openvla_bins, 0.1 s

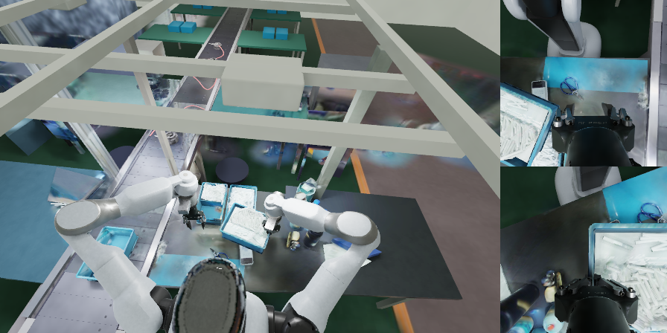R 101 365 1157, -5 66 75, -93 -31 21, 4. L -259 304 1053, 3 79 61, -100 3 2, 59. Camera 1298, 3 -65 -76

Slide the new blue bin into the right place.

132 126 130 127 139 141 0 129 128 128 128 128 129 150
